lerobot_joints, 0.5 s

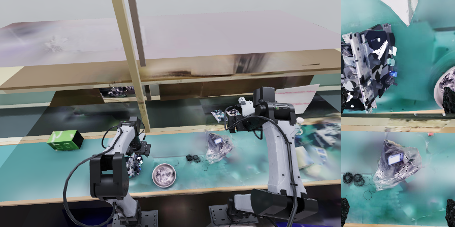R joints -13 77 100 -84 -6 -11, 279 -272 326, 49 1 -87, -1 -100 -1, 94. L joints -3 95 72 -66 0 4, 292 219 110, 1 0 -100, -12 -99 0, 93. Camera -118 49 854, 69 -3 -72, -6 -100 -3
{"right_j1.pos": -13.0, "right_j2.pos": 77.3, "right_j3.pos": 99.8, "right_j4.pos": -83.7, "right_j5.pos": -6.4, "right_j6.pos": -11.1, "right_grip.pos": 100, "left_j1.pos": -2.6, "left_j2.pos": 94.5, "left_j3.pos": 71.7, "left_j4.pos": -66.3, "left_j5.pos": -0.2, "left_j6.pos": 3.9, "left_grip.pos": 99}

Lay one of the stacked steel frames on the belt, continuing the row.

{"right_j1.pos": -13.0, "right_j2.pos": 77.3, "right_j3.pos": 99.8, "right_j4.pos": -83.7, "right_j5.pos": -6.4, "right_j6.pos": -11.1, "right_grip.pos": 100, "left_j1.pos": -0.9, "left_j2.pos": 95.0, "left_j3.pos": 69.7, "left_j4.pos": -64.2, "left_j5.pos": -0.1, "left_j6.pos": 4.6, "left_grip.pos": 100}
